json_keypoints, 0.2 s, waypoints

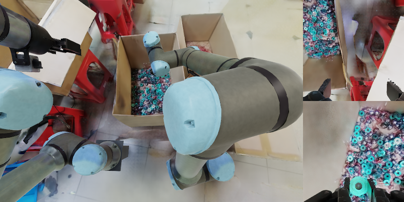R 514 -45 429, 2 -22 -97, -33 92 -22, 29. L 375 325 796, 45 2 -89, 2 100 3, 87. Camera 68 5 1151, 33 2 -94, 3 -100 -1
{"right": {"points": [512.4, -18.6, 546.0, 522.5, -67.8, 434.3, 506.1, -22.8, 423.8]}, "left": {"points": [320.9, 322.5, 903.0, 376.1, 378.5, 797.6, 374.4, 271.3, 794.4]}}

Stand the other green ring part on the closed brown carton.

{"right": {"points": [502.4, -63.8, 605.4, 506.8, -102.1, 491.3, 500.9, -83.4, 486.6]}}
